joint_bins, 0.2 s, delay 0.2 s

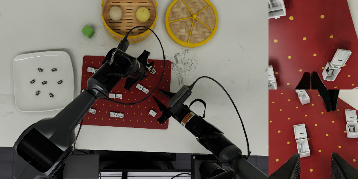R joints 23 94 -22 -34 -37 13, 280 -89 59, 54 63 -56, 76 -65 1, 29. L joints -38 125 -100 -16 58 -90, 362 -25 51, 2 -31 -95, 88 -45 16, 0. Camera 267 6 696, 5 0 -100, 3 -100 1

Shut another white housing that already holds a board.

126 136 118 127 129 131 77 131 131 124 125 130 131 0
